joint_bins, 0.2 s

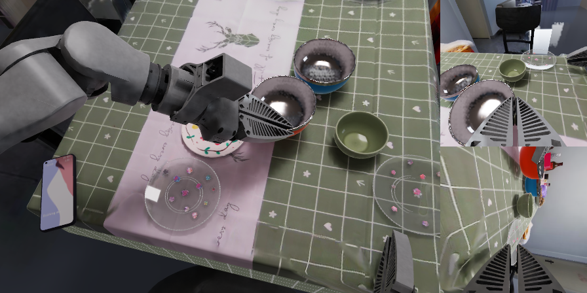R joints -96 -25 -30 -125 -78 -50 -2, 371 -241 52, 90 -21 -38, 37 -8 93, 12. L joints 28 35 37 -101 -7 32 -50, 521 -47 78, 23 -73 -64, -97 -22 -9, 5. Camera 229 -60 563, 43 21 -88, 25 -96 -11

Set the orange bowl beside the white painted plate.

134 140 124 135 124 120 128 28 122 124 134 144 130 115 122 0
